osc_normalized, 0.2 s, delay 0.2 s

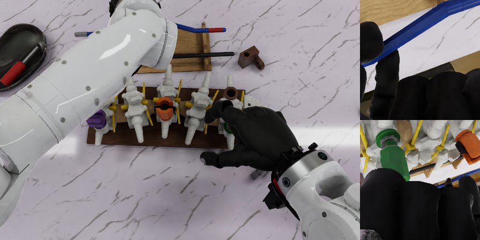R 323 -48 155, 3 85 -53, -98 12 14, 50, tips -30 -107 212, -18 -171 208, -24 -125 103, -9 -127 94, 10 -120 89. L 612 94 72, 6 -15 -99, 93 38 0, 7, tips 5 153 189, 5 157 181, -15 136 94, 0 135 82, 16 127 79. Camera 151 -2 700, 35 2 -93, 0 -100 -2

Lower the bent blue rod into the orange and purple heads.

[0.000, 0.000, 0.000, 0.000, 0.000, 0.000, -0.12, 0.000, 0.000, 0.000, 0.000, 0.000, 0.000, 0.000, 0.000, 0.000, 0.000, 0.000, 0.000, 0.000, 0.000, 0.000, -0.318, 0.027, 0.139, 0.071, 0.004, -0.030, 1.00, 0.000, 0.000, 0.000, 0.000, 0.000, 0.000, 0.000, 0.000, 0.000, 0.000, 0.000, 0.000, 0.000, 0.000, 0.000]
